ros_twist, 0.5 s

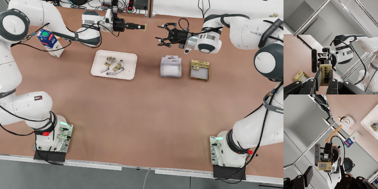R 554 -52 286, 21 98 -5, -67 11 -73, 59. L 565 39 306, -8 -99 7, -69 11 71, 19. Camera -210 -8 1085, 41 2 -91, 9 -100 2

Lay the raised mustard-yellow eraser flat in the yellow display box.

right_twist: {linear: {x: 0.004, y: 0.028, z: 0.011}, angular: {x: 0.12, y: 0.03, z: -0.01}}
right_gripper: {position: 0.059}
left_twist: {linear: {x: 0.000, y: 0.000, z: -0.001}, angular: {x: -0.01, y: -0.01, z: -0.01}}
left_gripper: {position: 0.001}
